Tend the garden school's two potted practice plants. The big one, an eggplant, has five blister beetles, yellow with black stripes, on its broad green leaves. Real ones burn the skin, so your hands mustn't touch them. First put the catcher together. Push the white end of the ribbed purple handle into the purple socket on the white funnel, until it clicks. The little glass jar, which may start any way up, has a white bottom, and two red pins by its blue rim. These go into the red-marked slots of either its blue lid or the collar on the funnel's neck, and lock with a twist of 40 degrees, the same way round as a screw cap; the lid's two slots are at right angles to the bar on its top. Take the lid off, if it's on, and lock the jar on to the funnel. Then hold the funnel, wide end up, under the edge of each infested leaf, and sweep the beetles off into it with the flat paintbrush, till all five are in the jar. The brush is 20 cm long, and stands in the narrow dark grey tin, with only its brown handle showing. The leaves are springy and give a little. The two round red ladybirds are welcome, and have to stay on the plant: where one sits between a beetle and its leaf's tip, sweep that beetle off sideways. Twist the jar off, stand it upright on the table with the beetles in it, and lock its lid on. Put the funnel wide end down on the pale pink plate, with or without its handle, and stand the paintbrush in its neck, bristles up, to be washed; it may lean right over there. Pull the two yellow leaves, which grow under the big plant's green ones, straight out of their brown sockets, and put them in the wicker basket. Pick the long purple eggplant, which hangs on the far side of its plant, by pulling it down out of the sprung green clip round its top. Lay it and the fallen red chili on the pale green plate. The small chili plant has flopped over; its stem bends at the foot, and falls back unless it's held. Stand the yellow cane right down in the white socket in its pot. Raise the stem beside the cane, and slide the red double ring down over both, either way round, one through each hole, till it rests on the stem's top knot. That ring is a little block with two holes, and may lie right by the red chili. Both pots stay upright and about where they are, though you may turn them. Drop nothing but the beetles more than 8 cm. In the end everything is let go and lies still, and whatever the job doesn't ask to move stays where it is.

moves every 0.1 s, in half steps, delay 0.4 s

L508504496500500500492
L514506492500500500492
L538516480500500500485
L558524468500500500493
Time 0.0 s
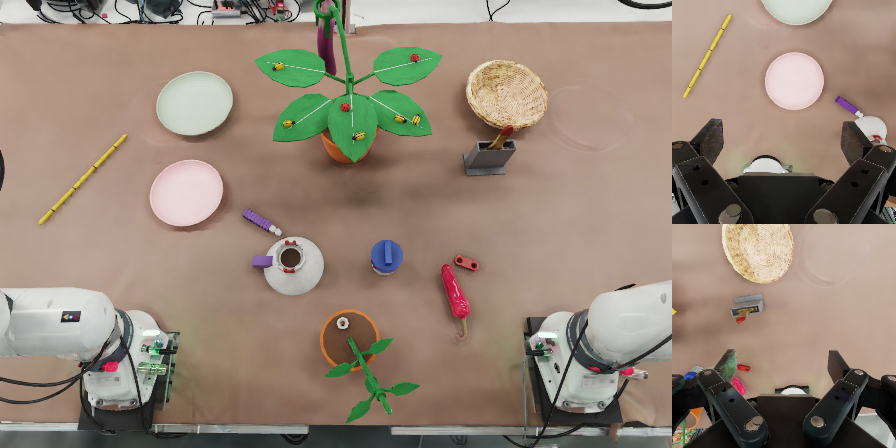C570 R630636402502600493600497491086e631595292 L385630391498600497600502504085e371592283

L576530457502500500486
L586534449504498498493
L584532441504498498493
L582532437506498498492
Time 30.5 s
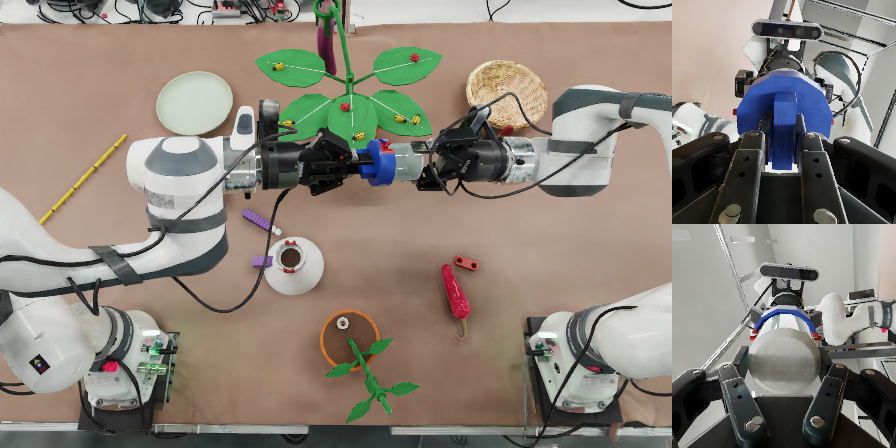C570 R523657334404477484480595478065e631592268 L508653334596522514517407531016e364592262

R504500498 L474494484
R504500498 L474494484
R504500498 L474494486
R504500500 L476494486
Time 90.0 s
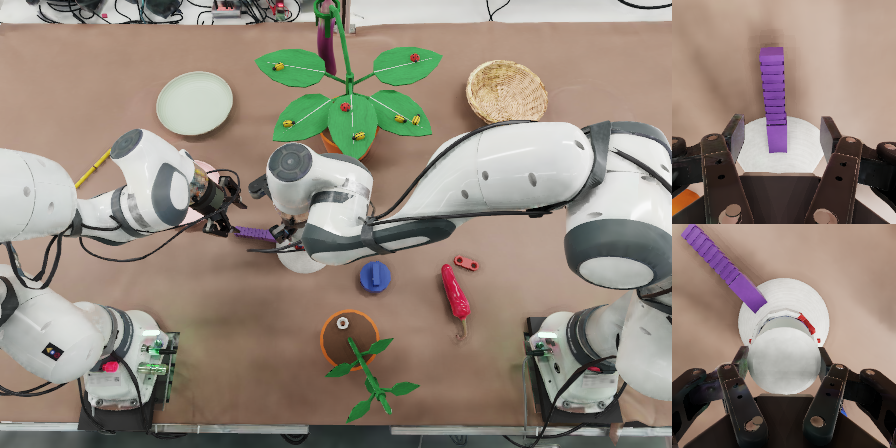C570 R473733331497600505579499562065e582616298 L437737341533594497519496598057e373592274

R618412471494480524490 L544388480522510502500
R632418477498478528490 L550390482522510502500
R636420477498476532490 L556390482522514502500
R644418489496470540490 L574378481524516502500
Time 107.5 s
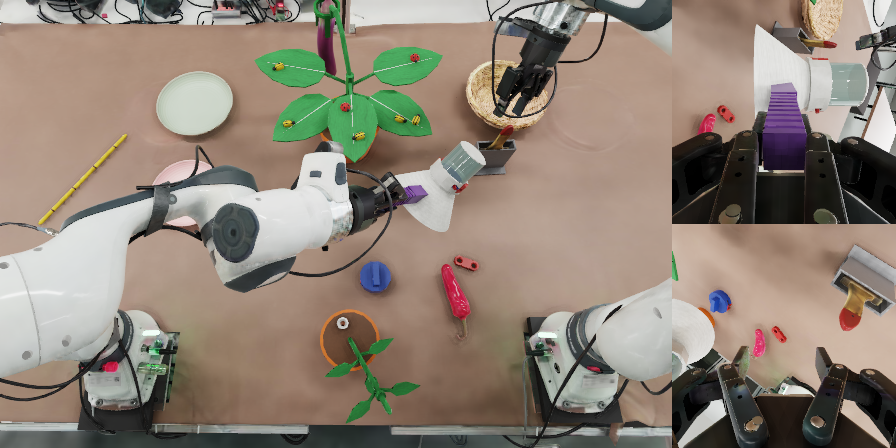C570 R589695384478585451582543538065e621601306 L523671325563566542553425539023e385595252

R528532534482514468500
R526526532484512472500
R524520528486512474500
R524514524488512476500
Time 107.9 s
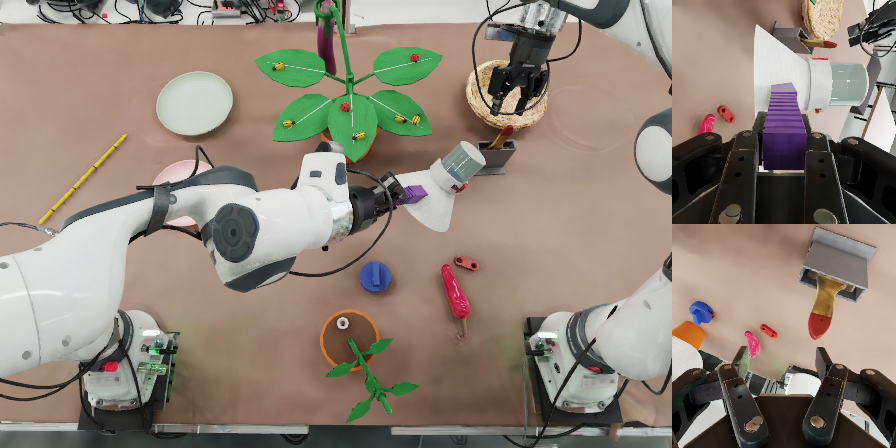C570 R592704389490582443593528523065e616610317 L523671325563566542553425539023e385595252

R522510520490508480500
R520508518492506484500
R520506516492506486500
R520506514492506486500
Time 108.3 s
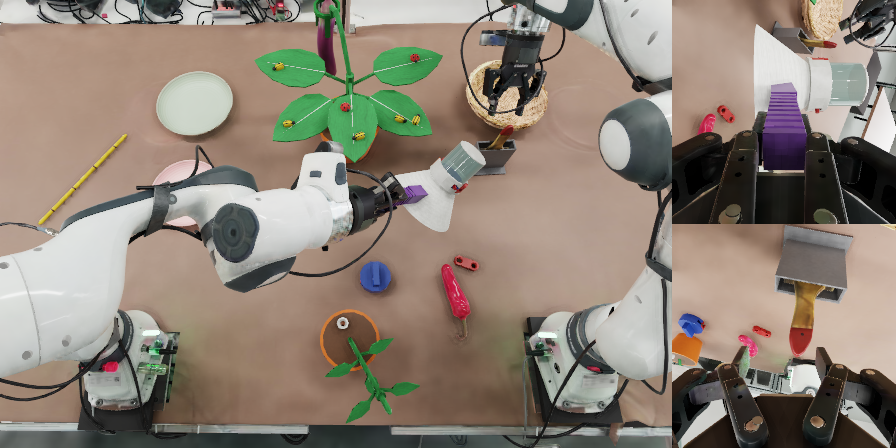C570 R595710393497578437598515514065e613618326 L523671325563566542553425539023e385595252

R520506514492506486500
R518504512494504488500
R516502510494502490500
R514502510496502490500
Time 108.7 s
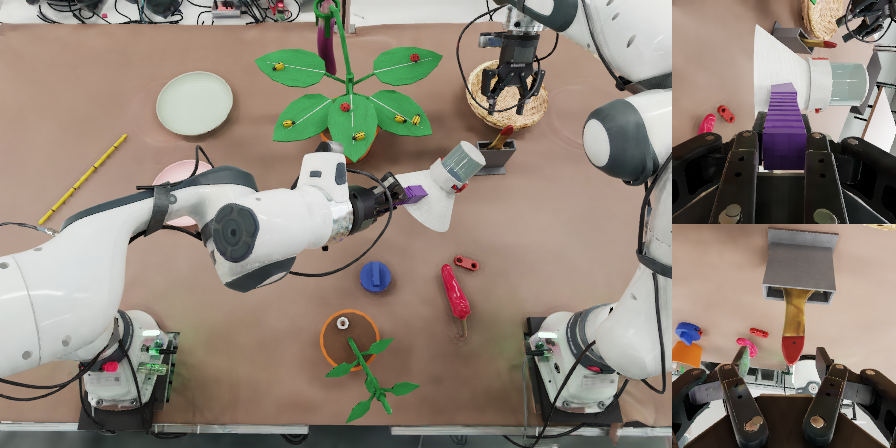C570 R596712396500575434599508509065e611624331 L523671325563566542553425539023e385595252

R514498506496502494500
R512494504
R512492502
R512490502
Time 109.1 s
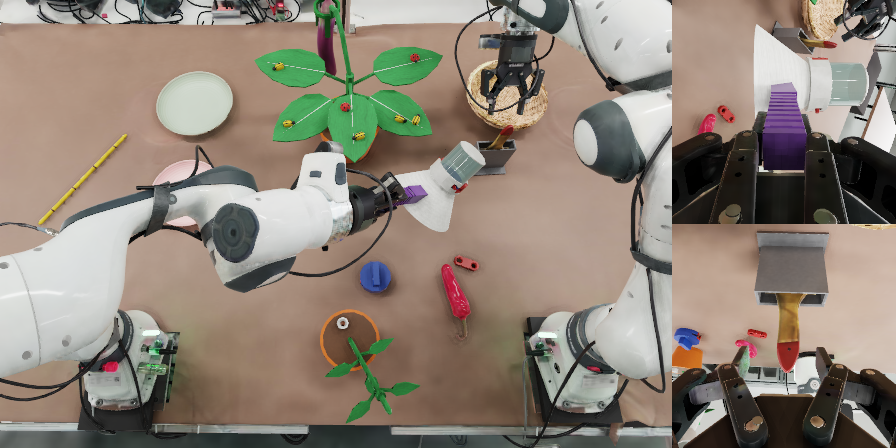C570 R597714397502573432600503506065e611628334 L523671325563566542553425539023e385595252

R510490500
R510492500
R510492500
R510492500
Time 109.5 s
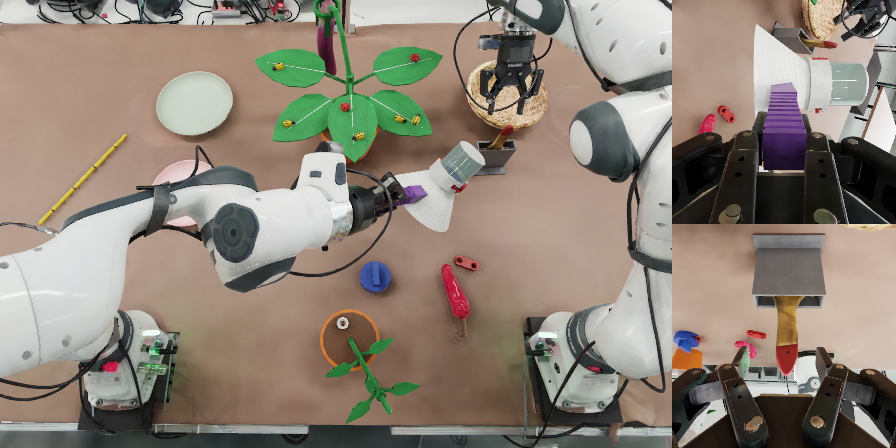C570 R597715398503573431600501505065e611630335 L523671325563566542553425539023e385595252

R510492500
R510492500
R510492500
R510494500
R506496500
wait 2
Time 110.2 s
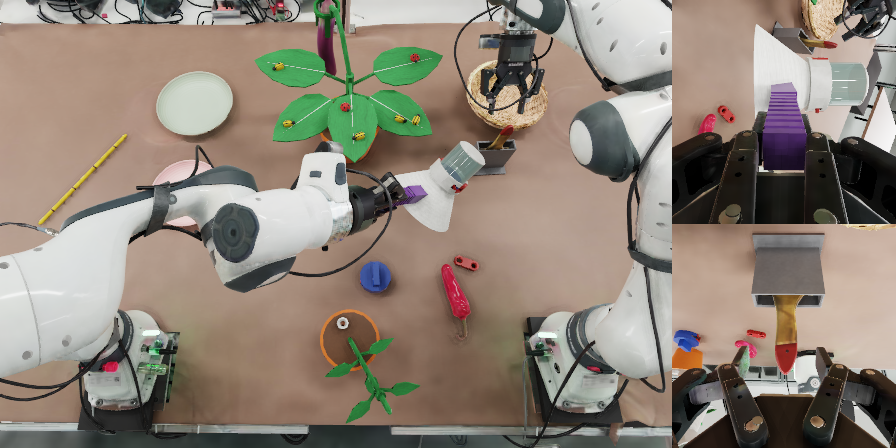C570 R598714398503573431600501505065e611630335 L523671325563566542553425539023e385595252

hold
hold
R498504496
R498506494
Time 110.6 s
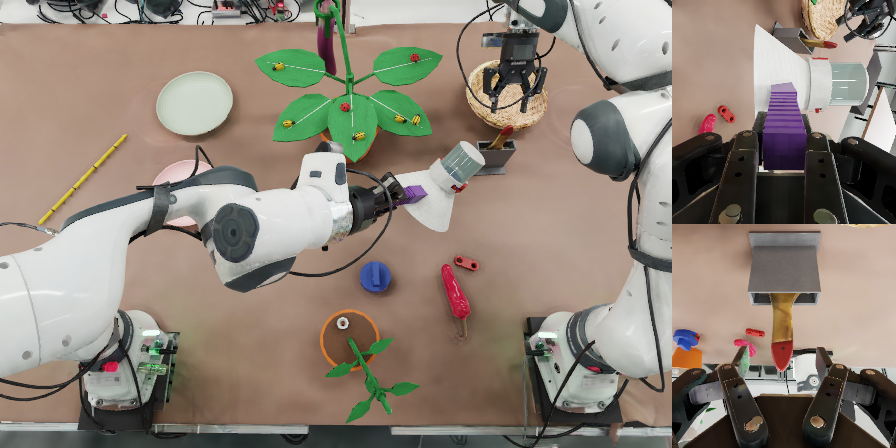C570 R599713398503572431600501505065e611630335 L523671325563566542553425539023e385595252

R500514486
R502520480
R502530470
R502538462
R500528466
R498522462
R498514462
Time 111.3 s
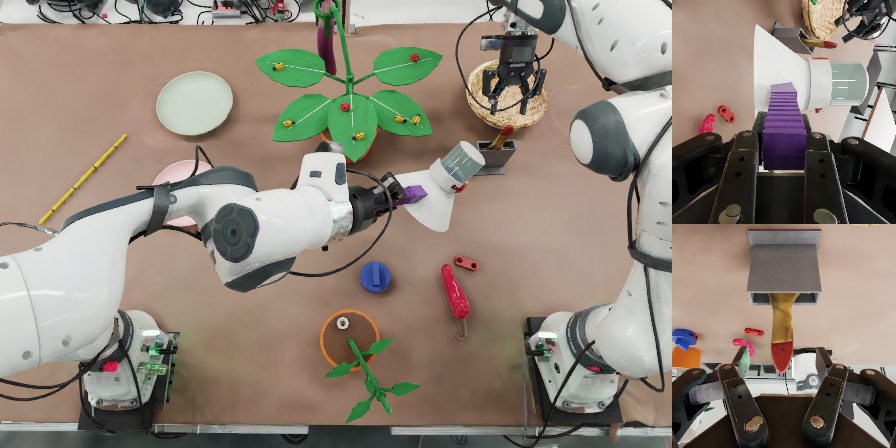C570 R599715397503572430600500505065e611630335 L523671325563566542553425539023e385595252

R500508462
R500502468
R502502468
R502502470506498504500
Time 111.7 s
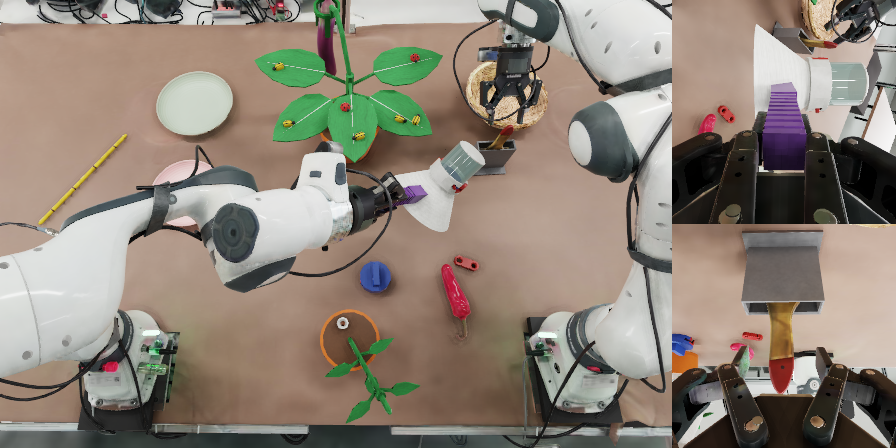C570 R599721394504571429600499505065e610630335 L523671325563566542553425539023e385595252

R502506470504498504500
R500506470
R500504470
R502504472504498504500
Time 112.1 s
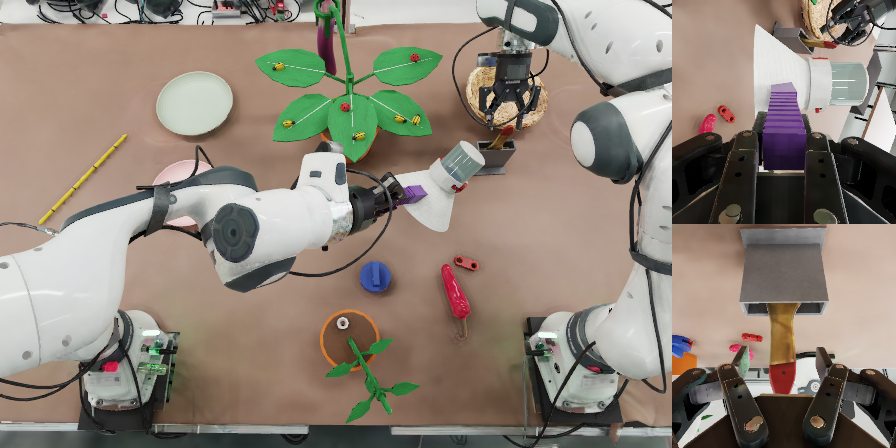C570 R599723392504571430600499505065e610628334 L523671325563566542553425539023e385595252

R502500476506498504500
R502496480506498504500
R502492482506498504500
R500492482504498504500
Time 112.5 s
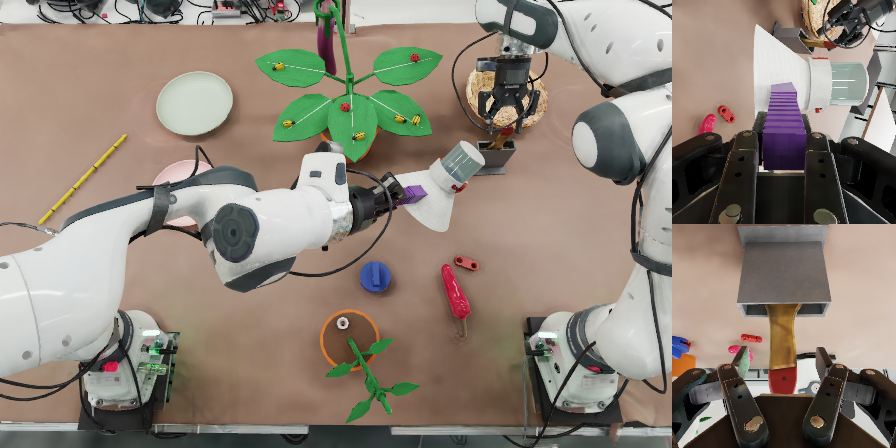C570 R599725390504571429600499505065e610627333 L523671325563566542553425539023e385595252

R500492484504498504500
R500494484504498504500
R502494484
R502494484
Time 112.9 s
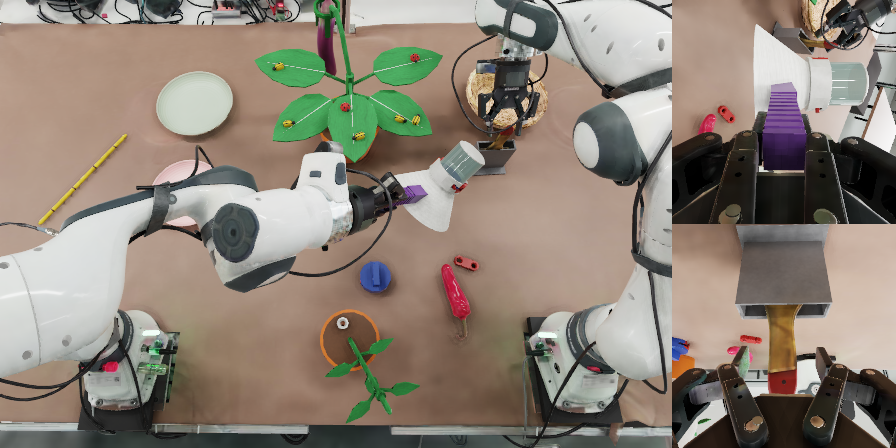C570 R599725389504571430600499505065e610626332 L523671325563566542553425539023e385595252

R502494484
R502494484
R502494482
R502496480
R504500482500500502460
R506508486498500500460
R506512488498500500460
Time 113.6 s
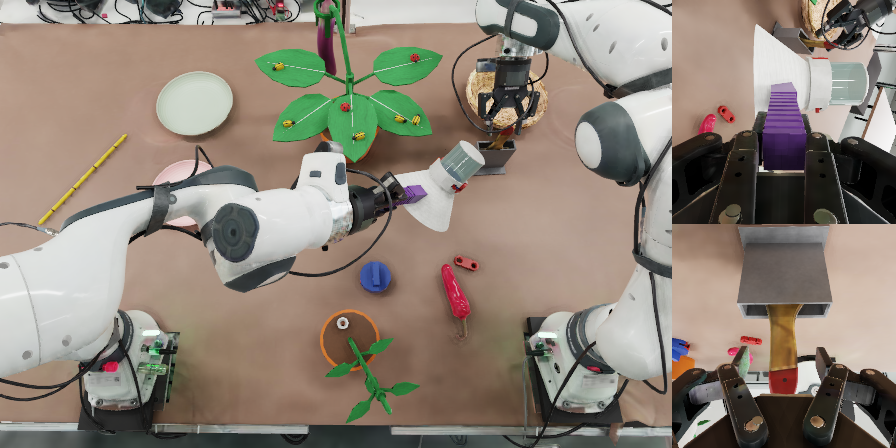C570 R599724390504572431600499505065e610625331 L523671325563566542553425539023e385595252

R506512490496500500460
R506512490496500500465
R504512490496500500470
R504512490496500500470
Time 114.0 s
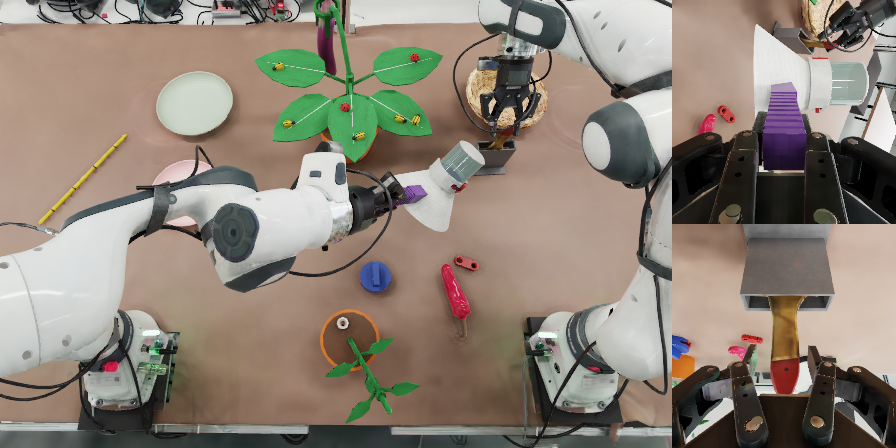C570 R598723389503573432600500505043e610622329 L523671325563566542553425539023e385595252

R504512490496500500470
R504512490
R504512490
R504512490
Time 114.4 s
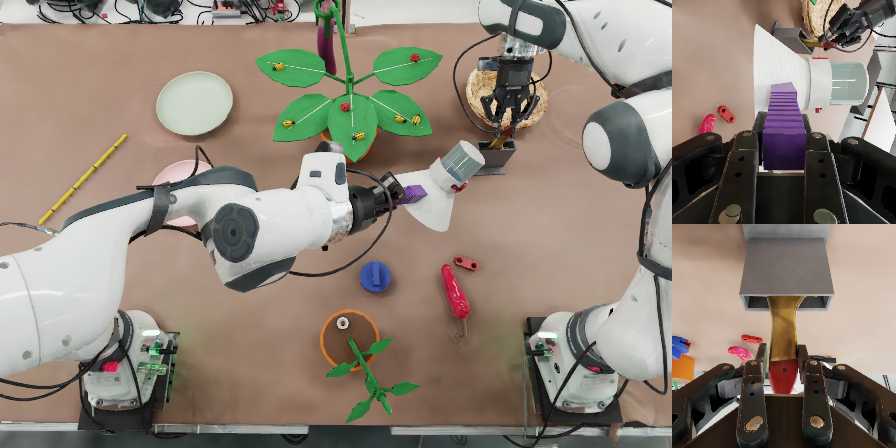C570 R599723388503573432600500505030e610622329 L523671325563566542553425539023e385595252

R504512490
R504512490
R504512490
R504512490
R504512490
R504512490
R504512490
R504512490
R504512490
R504508490 L500502498500502502490
R504504490 L500504498500504504490
R504492490 L498506496500508510490
R504482492 L498510494498512518490
R504464490 L498516492498518526490
R504446490 L502514488496524534490
R504430492 L506514484494528536490
R504422494 L510516482494530540490
R504420496 L512520480492532540490
R504422498 L514524482490534540490
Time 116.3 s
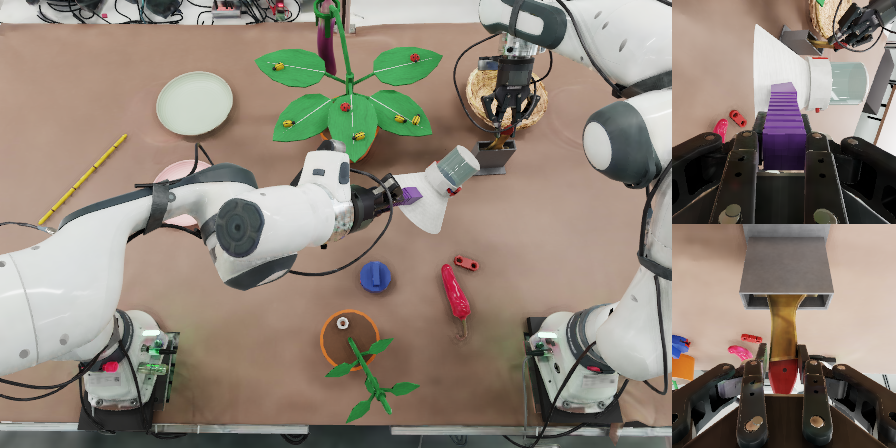C570 R599722388504573432600500506030e610622329 L521673325559570540561429536023e384595253

R504426500 L514526484488534540490
R504428502 L516528488488534540490
R504428502498504496490 L516528490488534540490
R504428504498506496490 L518526490488534540490
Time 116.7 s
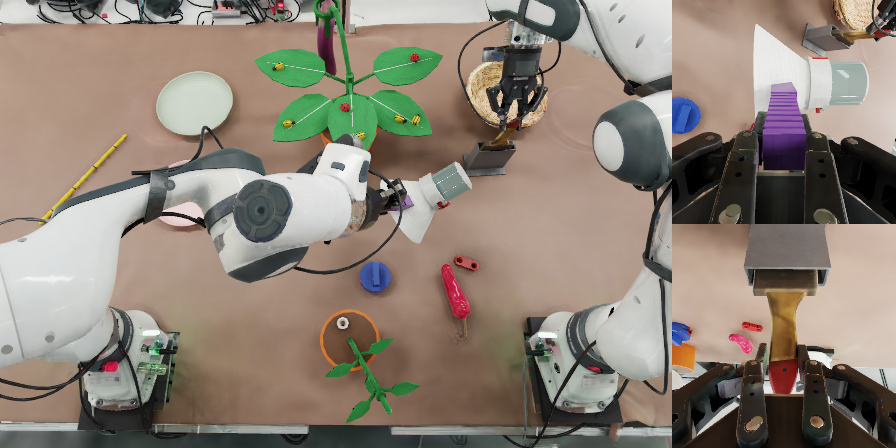C570 R599712387504573432600501507030e612619326 L520674323548580536577442528023e384595255

R502424504498508496490 L518524492486532540490
R498422504498510496490 L518522492486532538490
R490414506498518496490 L520522492486530538490
R482406506498526496490 L522526490486526536490
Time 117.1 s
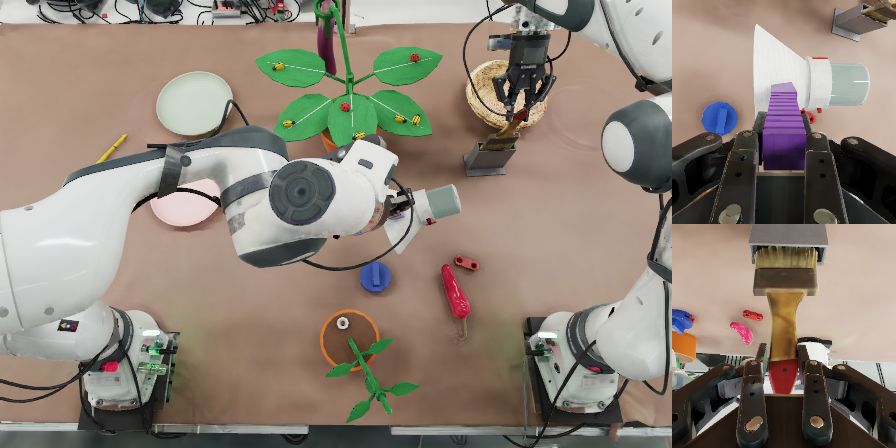C570 R599704387504573432600502508030e613616324 L519677321536588531588457519023e386594262

R470400508498536498490 L526530488490524536490
R458396508496544502490 L528534488496522534490
R458412508496540504490 L526536492498516528490
R456412508496542504490 L528538494504516526490
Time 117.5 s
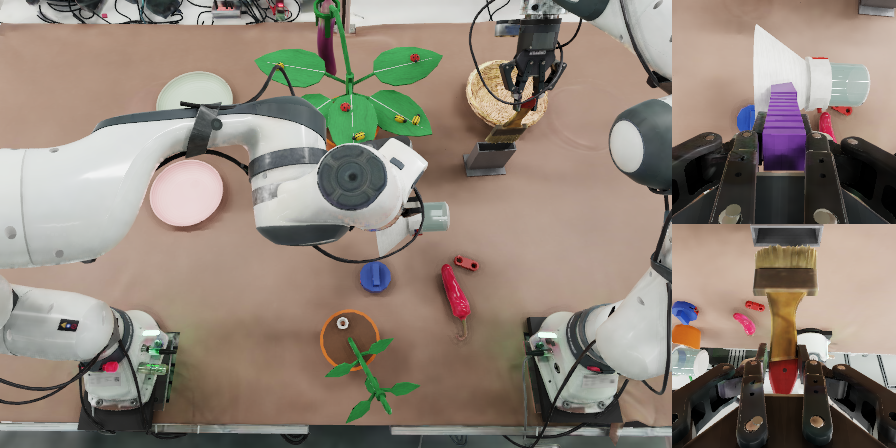C570 R599692387503573432600501505030e614614323 L518679320520594527598479503023e389595280

R454412510496544504490 L526538498508516526490
R454418508496542504490 L524534500510514526490
R448414506496544504490 L526536500512516528490
R442410504496546504490 L528540500516518530490
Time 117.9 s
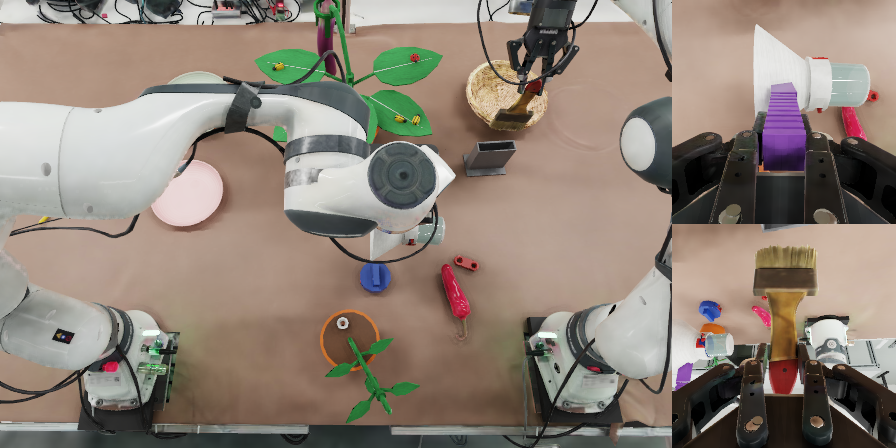C570 R595679388493574433599500489030e617613321 L520681318508596525599493492023e395599293

R448424502494540504490 L526540502512516526490
R438428498494542504490 L528544502514518530490
R426434497496546504490 L530548504516522532490
R436452498496540506490 L524544508512518528490
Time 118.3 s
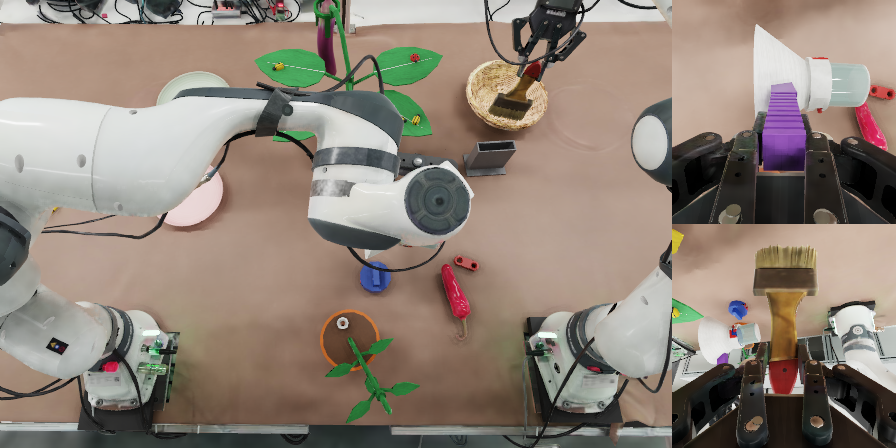C570 R590668389480574436596500470030e619610320 L522682317501595532599504485023e402603297

R424460493496542506490 L528546502514518530490
R412464485494546506490 L526548504516520532490
R422470485494540506490 L522544506516516530490
R414468481494542506490 L526546502516518532490
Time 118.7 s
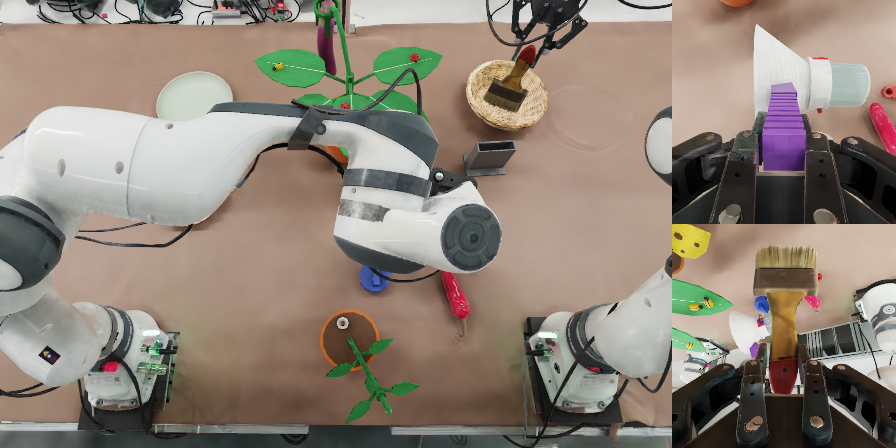C570 R583659389469574441588500453030e620607316 L525684316494592540596516478023e410608297

R408464481494546506490 L526548502518520534490
R420468485494542508490 L522544504516518530490
R414468481494544508490 L524548502518518532490
R408470481494546508490 L524550502520518534490
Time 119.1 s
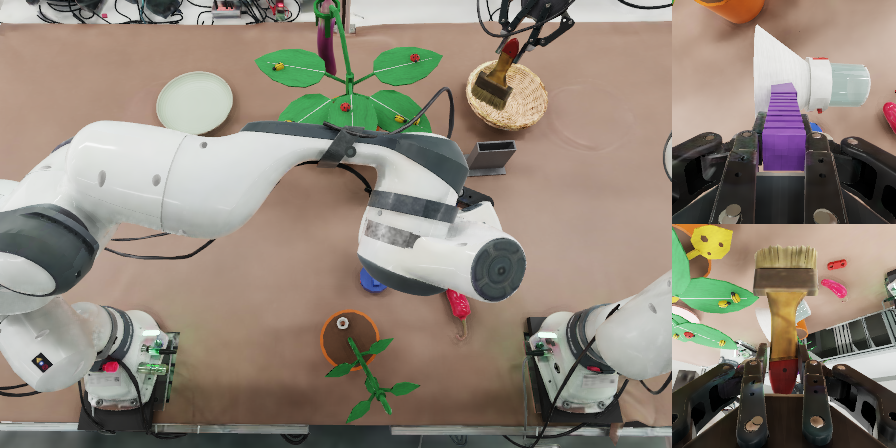C570 R573655388459575448579500439030e621603309 L527686316488587547592527472023e417613296

R420474485494540508490 L520546504518516530490
R414478483494542510490 L522548500520516532490
R408480485492546510490 L522548500522518534490
R420482491492542510490 L518544502520516530490
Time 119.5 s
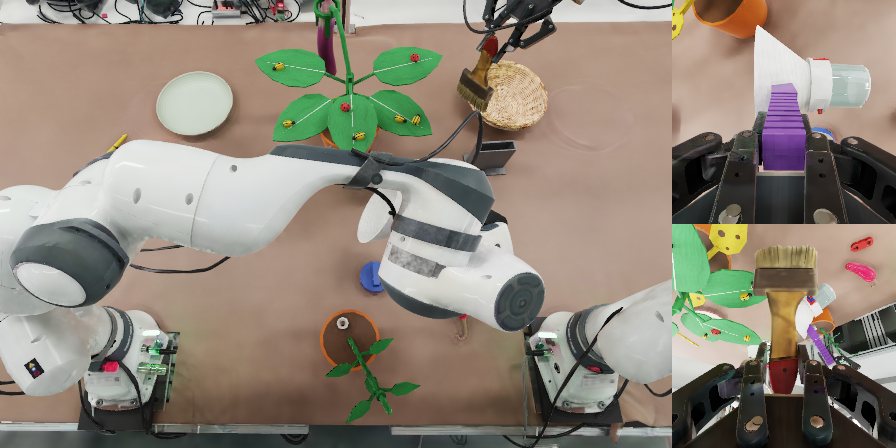C570 R562652387450575457567501425030e622599301 L530688315484582555586539467023e424618294

R414484487492542510490 L520546502522518532490
R408486489492546510490 L520546506522518534490
R418486493492542510490 L516542508522516532490
R412488491490542510490 L518546512524516532490
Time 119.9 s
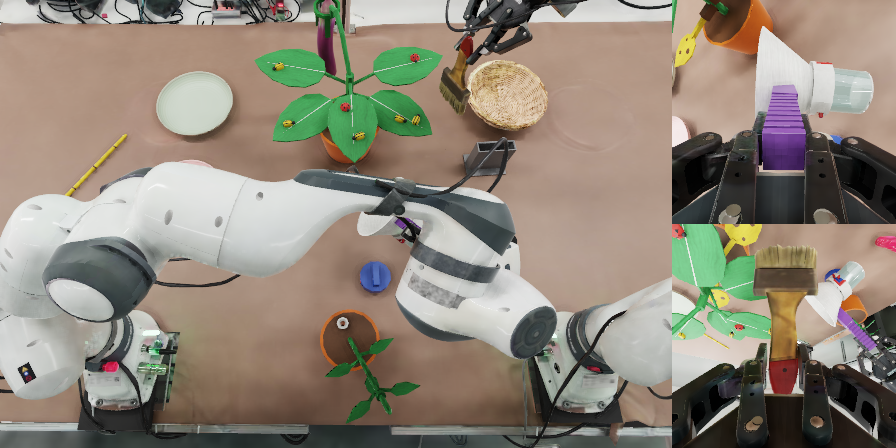C570 R551651386443575467552502414030e624596293 L532690315480576562579550464023e430623290

R408488493490544510490 L520548518526518534490
R424486497490540510490 L516544518524516530490
R428488495492538510490 L518546524526518532490
R432486496490536510490 L518548532528522534490
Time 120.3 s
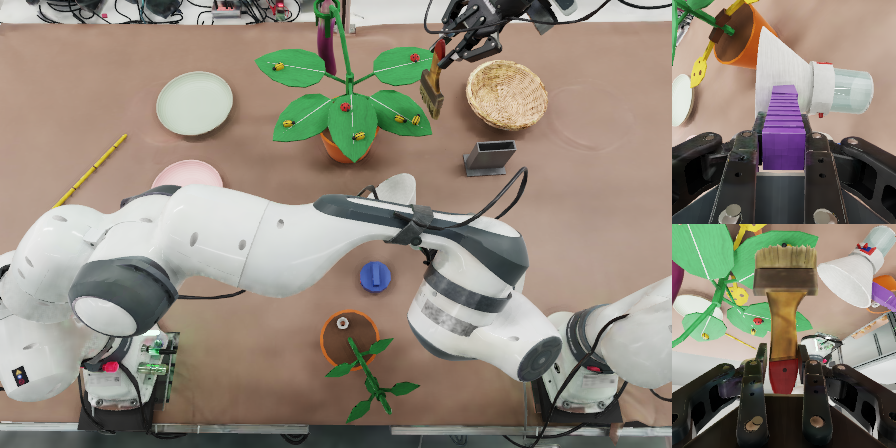C570 R540652385438575477537503407030e626594287 L535692315479569569571560462023e434627287

R444484498490532510490 L520548540532524538490
R454484498490526510490 L522552542536526540490
R472482500492518510490 L526554542536528540490
R484482504492514510490 L530556540536528538490
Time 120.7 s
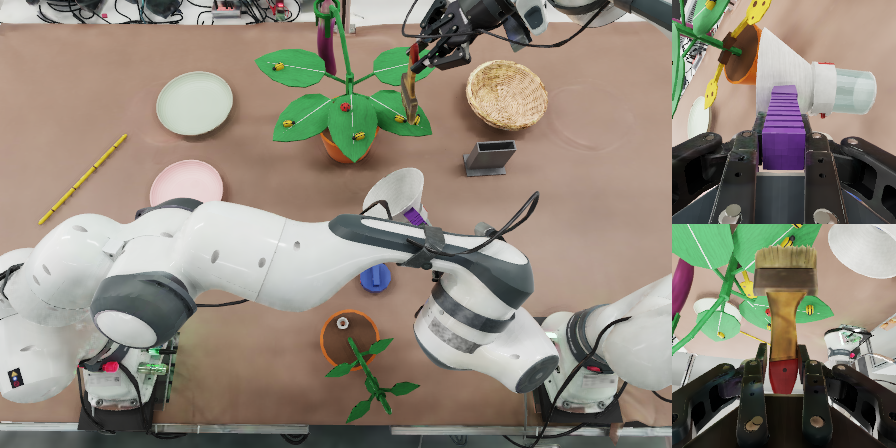C570 R528653384434574489520503402030e626593283 L538695318479560577560570462023e438633284

R490480504492512510490 L530554540536530538490
R492480504490510510490 L530552540536530538490
R492480504490510510490 L528550538538530538490
R490480504490508510490 L528550538538532540490
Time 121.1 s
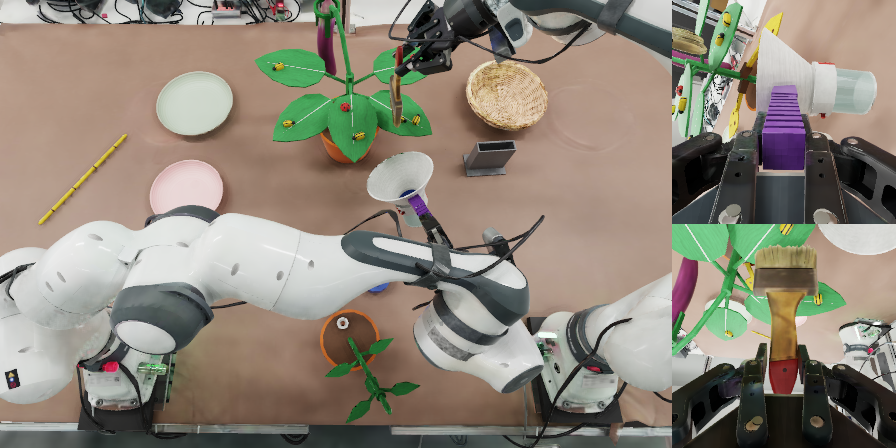C570 R522653383433574495511503401030e626593281 L541699326481547586545583465023e441637283

R492480504492508508490 L526548536538532540490
R492480504492508508490 L526548534538532540490
R492480504492508508490 L520544532536528536490
R492480504492508508490 L516540528532524530490
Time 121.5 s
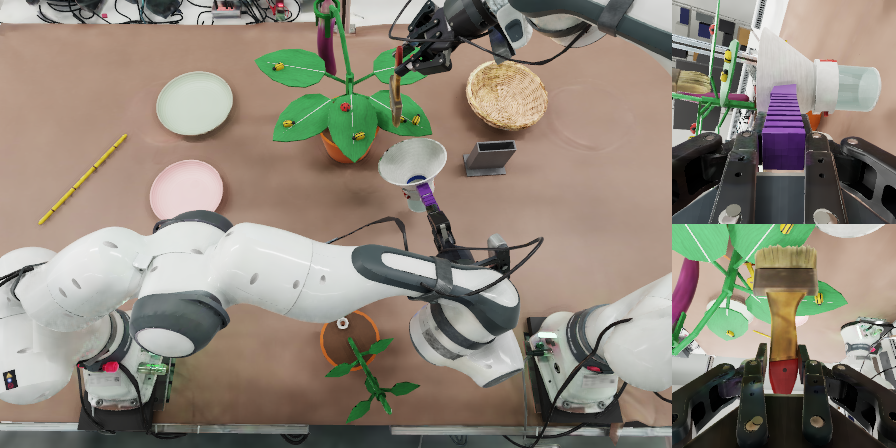C570 R522653383432574496510503401030e626593281 L545704333487533593529592472023e443642282

R492482504492508508490 L512534522528520526490
R492482504492508508490 L510526508522516520490
R492484504492508508490 L508524504518514518490
R494484504494506508490 L508522502518512516490
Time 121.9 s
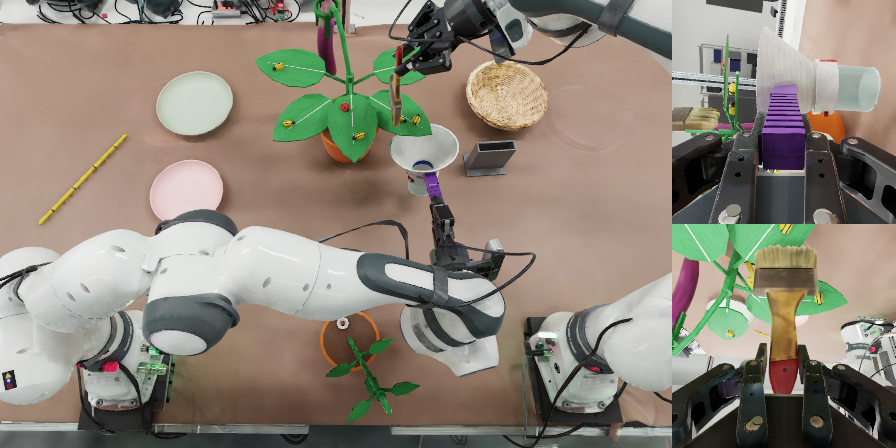C570 R522653383432573496510503401030e626593281 L548708340495520598513597481023e444645283

R494486506494506506490 L506522504518512516490
R496486506494506506490 L504524508518512516490
R496486506494506506490 L502524508516510514490
R496486506494506506490 L500524508514510514490
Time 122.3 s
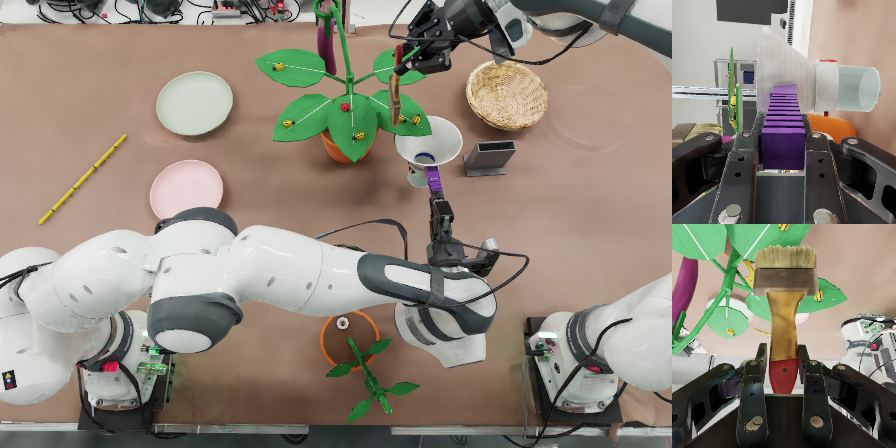C570 R522653383432573496509502400030e626593281 L549709344499515599508599485023e444646284

R496486506494506506490 L500522502512508512490
R496486506494506506490 L502522498512508512490
R496488506496504504490 L502520494512508512490
R498492506 L502520492512508512490
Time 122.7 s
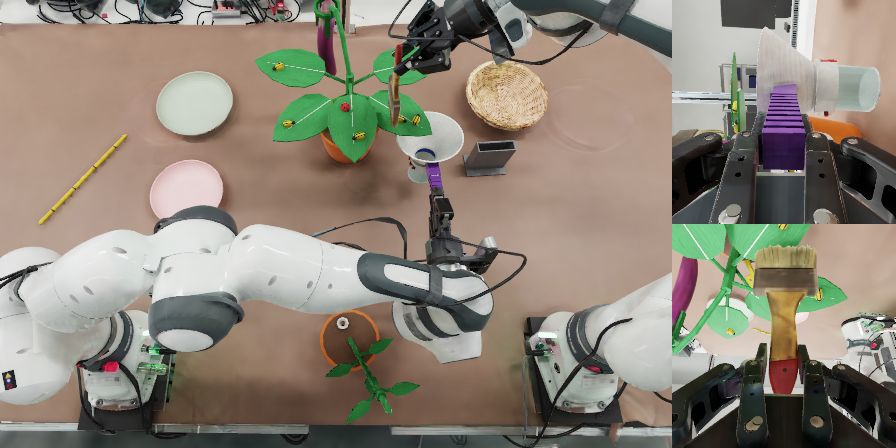C570 R522653383431573495509502400030e626593281 L549710346500512599505599488023e444646285

R498494504 L502520492512508512490
R498496504 L502520492512508512490
R498496504 L502520492512508512490
R498496504 L502520492510508510490
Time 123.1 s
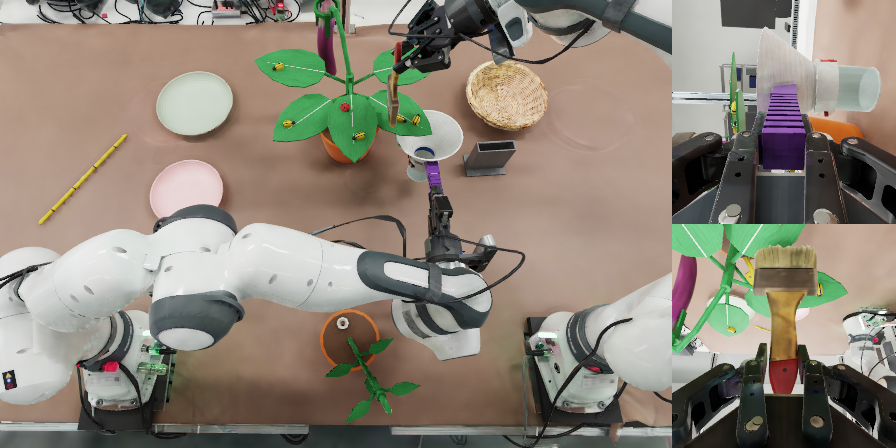C570 R521651383430571496507500400030e626593281 L549710347500512599505599488023e444646285

R498496504 L502516492508504506490
R498496504 L502508494506502502490
R498496504 L504500496
R498498502 L504496496
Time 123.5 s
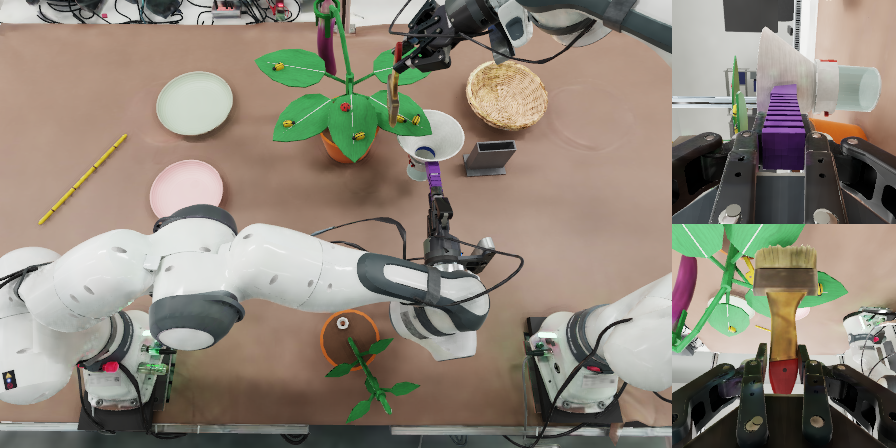C570 R521651383430571496506500400030e626593281 L549711347502510599502599490023e444646285

L504496496
L504496496
L504496496
L504496496
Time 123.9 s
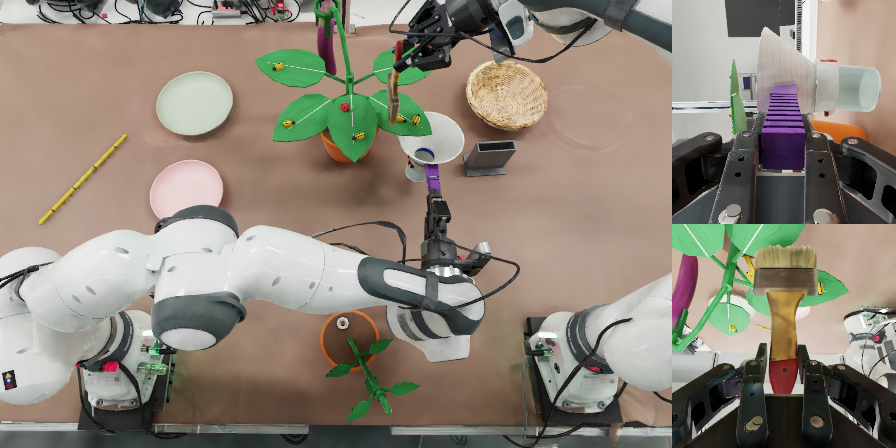C570 R521651384430571496506500400030e626593281 L549713347504508600499600492023e445647285

L504496496
L504496496
L502498496
hold
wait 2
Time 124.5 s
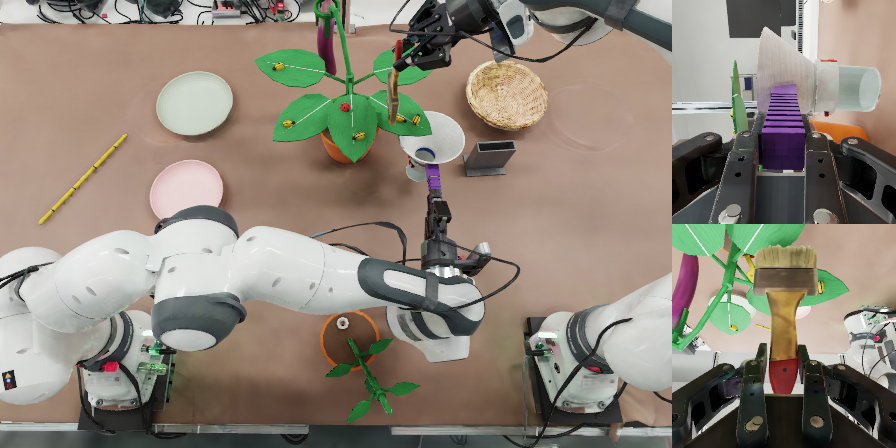C570 R521651384429571496506500400030e626593281 L549713347504508600499600492023e445647285

hold
hold
hold
hold
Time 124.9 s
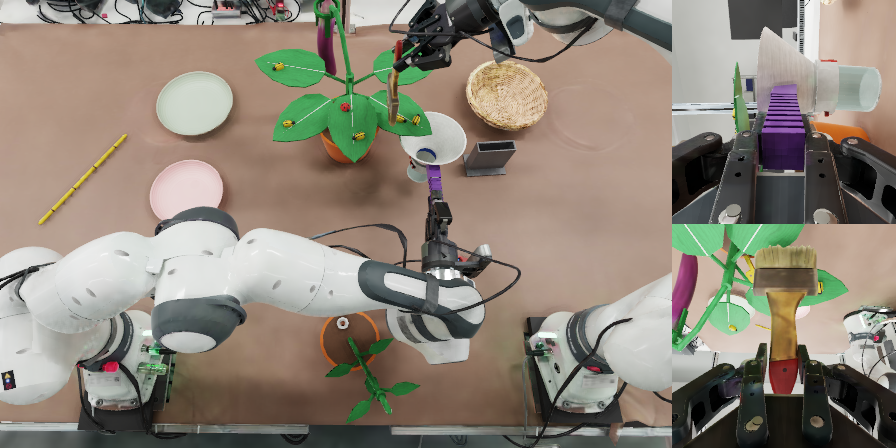C570 R521651383430571496506500400030e626593281 L549713346505507600499600493023e445647284

hold
hold
hold
hold
hold
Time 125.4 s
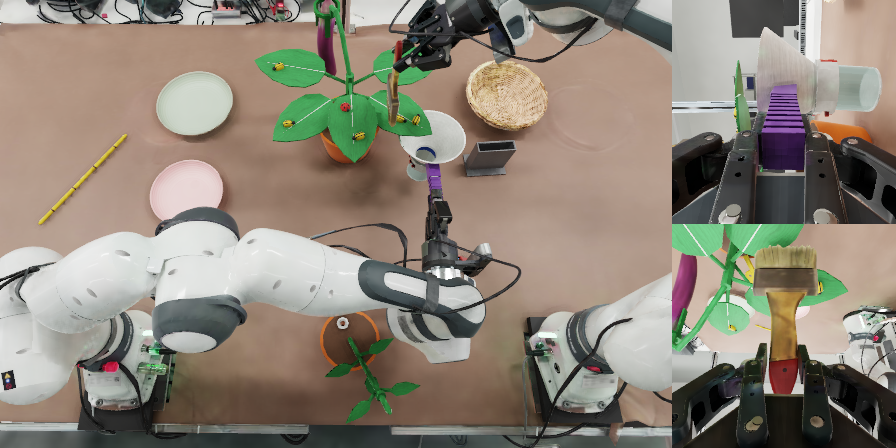C570 R521651383430571495506500400030e626593281 L549712347504507600499600493023e445647284

hold
hold
hold
hold
